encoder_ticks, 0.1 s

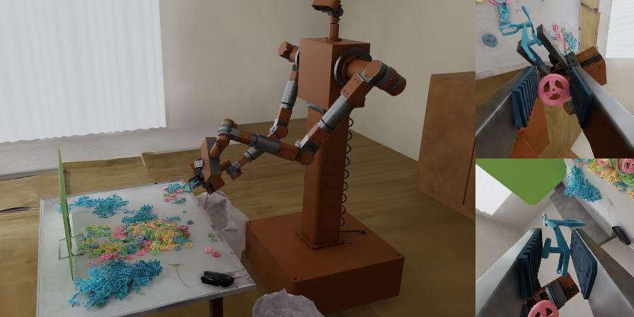R joints 115 -103 -77 -35 105 50 -6, 600 -38 179, 73 69 5, -41 49 -77, 24. L joints -121 -108 105 -73 -35 85 -22, 567 -6 239, 7 -74 -67, -9 -68 73, 29. Camera 1023 1679 930, -32 -88 -34, -94 34 0
3358,877,1173,1653,3239,2622,1982,24,669,817,3242,1215,1655,3011,1802,29

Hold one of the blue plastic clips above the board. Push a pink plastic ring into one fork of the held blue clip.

3358,877,1173,1653,3239,2622,1982,0,667,817,3243,1223,1656,3008,1805,0
